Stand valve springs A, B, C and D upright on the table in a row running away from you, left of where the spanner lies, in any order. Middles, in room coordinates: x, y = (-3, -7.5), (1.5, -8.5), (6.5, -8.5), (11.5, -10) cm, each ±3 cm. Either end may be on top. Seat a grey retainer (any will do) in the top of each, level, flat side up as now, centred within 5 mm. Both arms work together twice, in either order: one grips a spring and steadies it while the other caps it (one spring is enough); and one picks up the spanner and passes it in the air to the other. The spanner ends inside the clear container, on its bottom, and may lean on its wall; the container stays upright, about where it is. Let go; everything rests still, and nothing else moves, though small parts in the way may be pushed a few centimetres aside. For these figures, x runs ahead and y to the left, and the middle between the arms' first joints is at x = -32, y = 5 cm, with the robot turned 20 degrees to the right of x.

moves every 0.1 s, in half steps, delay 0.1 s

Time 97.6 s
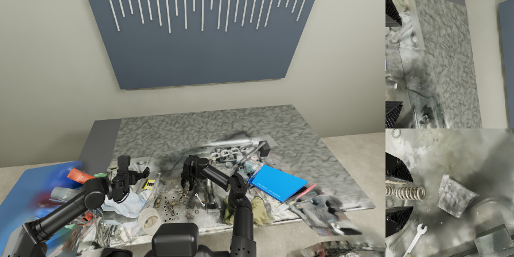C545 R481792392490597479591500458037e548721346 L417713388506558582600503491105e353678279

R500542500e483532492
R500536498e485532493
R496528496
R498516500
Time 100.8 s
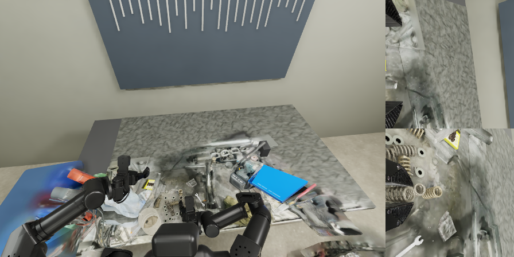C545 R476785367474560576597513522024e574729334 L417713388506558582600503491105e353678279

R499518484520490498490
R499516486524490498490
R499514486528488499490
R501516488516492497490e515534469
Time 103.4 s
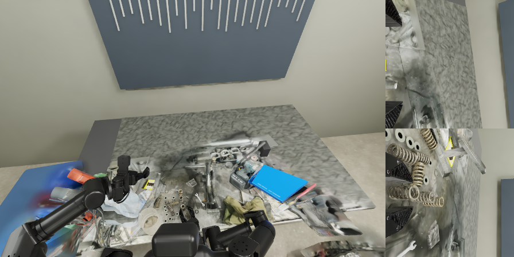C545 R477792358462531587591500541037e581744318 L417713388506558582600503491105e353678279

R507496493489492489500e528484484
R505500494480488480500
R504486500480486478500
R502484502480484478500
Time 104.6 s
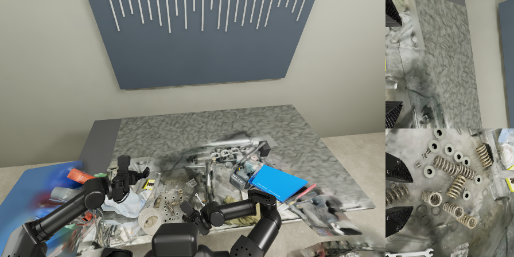C545 R482793351469583547572488569037e582720331 L417713388506558582600503491105e353678279

R501488510482484478500
R503490508480486478500
R503492508478486476500
R503492508478484476500
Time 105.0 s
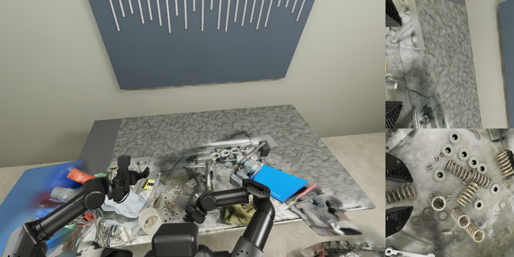C545 R483792350481594529561489578037e573711339 L417713388506558582600503491105e353678279

R503494506480484476500e439474531
R506494505478486476500e435478528
R502496502476486478500
R504496504478486476500
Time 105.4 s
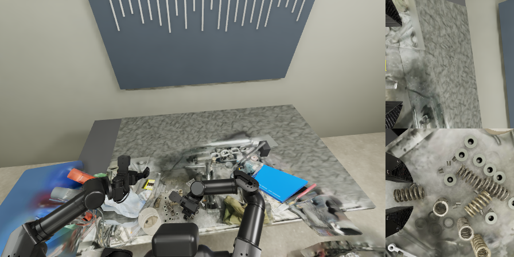C545 R485792349496599510550493586037e560705345 L417713388506558582600503491105e353678279

R506496503478486476500
R506496503478486476500
R504498504487492485500
R500500504
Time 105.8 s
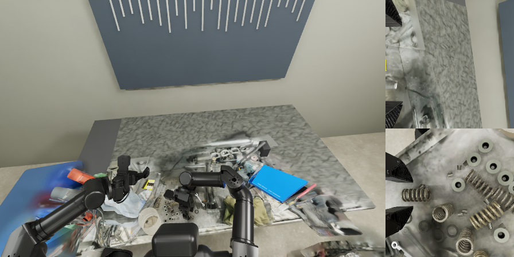C545 R486791349512599495540500591037e545701349 L417713388506558582600503491105e353678279

hold
hold
hold
R500524498497500494500
R502548498493500487500
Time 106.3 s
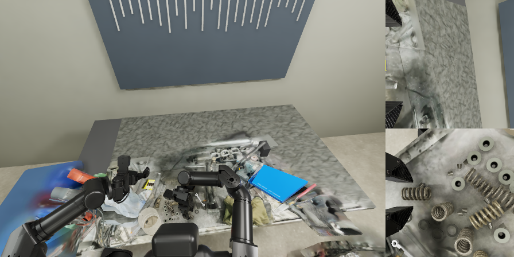C545 R486792350514599494540500592037e542701349 L417713388506558582600503491105e353678279

R502548496495500489500
R502534496
R500520498
R498514496
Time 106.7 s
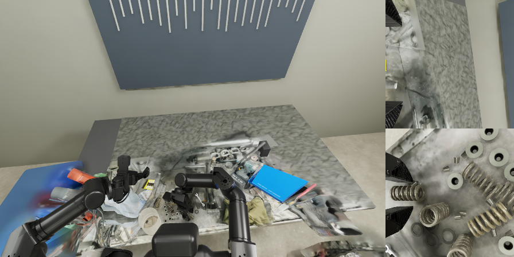C545 R486799350520598492540499592037e536705349 L417713388506558582600503491105e353678279

R498506498498500502479
R498504498498500502479
R498502500500502500484e498488500 L505512486494504503460
R500502500500502500490e496484502 L511522473489510507460
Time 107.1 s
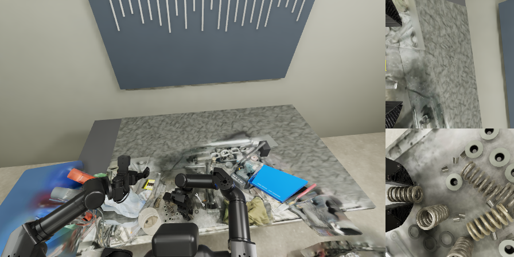C545 R486800349519598491540500592026e536706349 L417714387506558581599504490104e353678279

R502492500502498500490 L517538465485514511460
R502484500502498502490 L523552464481518512460
R500484500 L523548470483516512460
R498488502505502511490 L519550472483514512468
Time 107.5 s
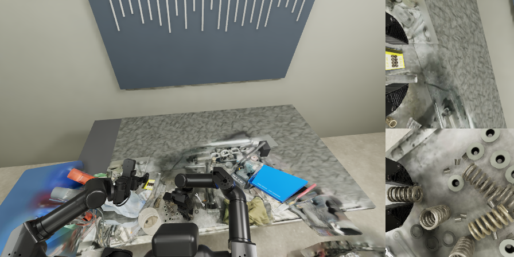C545 R486799349519598492540500592026e538704349 L421722381509567573597509479054e354675280

R496490502508502519490 L523558470481516512481
R498492498506500519490 L519550474483514510493
R495490493506500521490 L519550474483516510500
R493490493510500527490e578508485 L523558470479518512500
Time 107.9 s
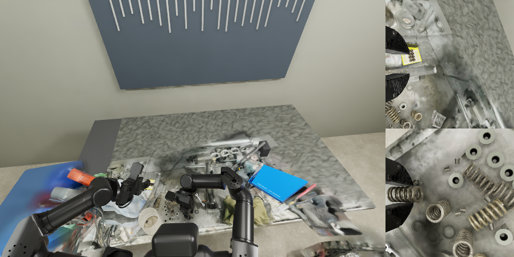C545 R486797350508600498540499592026e547705348 L425732375511576563593514467030e357671284

R495490493508500525490e570506484 L519550474483514512500
R495490491508500525490 L520550476483514510500
R490490495512502527490 L527556470481518512500
R493492491508500523490 L520548476483516510500
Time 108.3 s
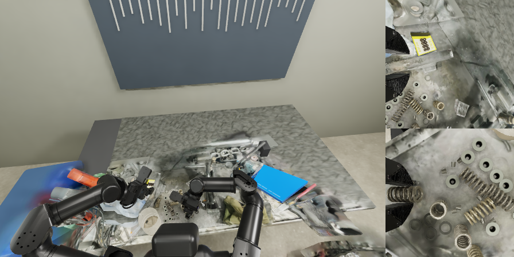C545 R485795351490599506541498591026e562707345 L430743369511585551587516454030e362666291

R491492491508500525490 L524548478483516510500
R488492495511500529490 L528554477481518512500
R491494491508500525490 L526548478483516510500
R489496489508500525490 L528548480485516511500
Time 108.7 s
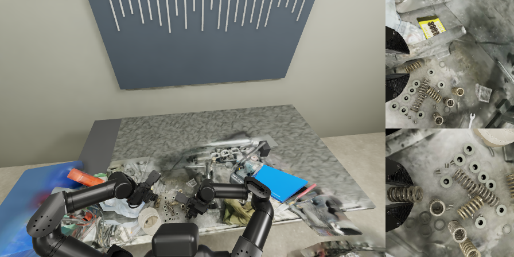C545 R484794351473595514542498591026e575713338 L435753364510592539580516442030e370661300

R486494495511500529490 L534554477483518512500
R493496489506498523490 L528546478483516510500
R491496489508498525490 L526546480483516510500
R486494495513500531490 L530552479483518512500
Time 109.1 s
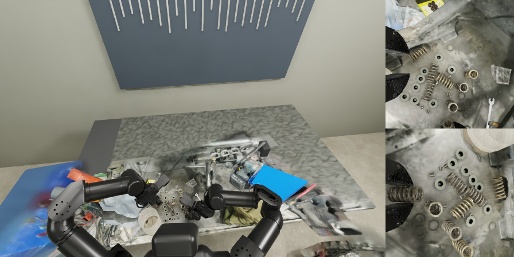C545 R482793352457588522542498591026e586717329 L441762359506596526571514431030e379660310

R493500485506500523490 L522540482487514509500
R491500485506498525490 L514540479487514509500
R487496493513498533490 L514550475485518511500
R494504483511500535490 L515558469483518510500
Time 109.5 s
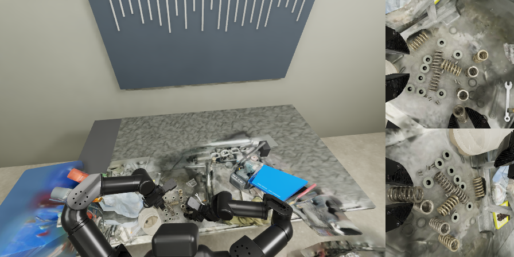C545 R480792353441575531543497590026e595720317 L445772355502599516562512422030e389661319

R492506479511498535490 L511554471483516510500
R494506481511498535490 L509548473485516511500
R495508484509500535490 L510544475487514509500
R499510486504500518490 L507526485491508505500
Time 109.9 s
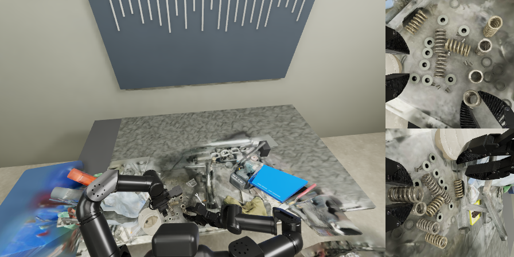C545 R478791353424552538544498590026e602723305 L447782349495600505551507414029e398665327

R499510488504498518490 L505522488492508503500
R492496495511498529490 L505524488493508505500
R499510490506498521490e498528480 L503520488494506503500
R497508486506498519490e494532483 L501516490494506503500e505524514
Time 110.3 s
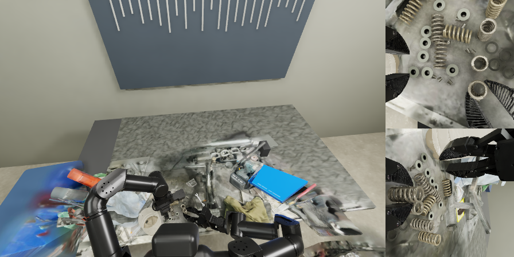C545 R479791352417537542545499589026e603727301 L448787346492600500546503411029e402668331

R495496493510498523490 L503516492496504504500e505528514
R495504491508498521490 L507516491496504502500
R495504491505498513490 L505510494
R495502489501498506490 L502508496498504502500
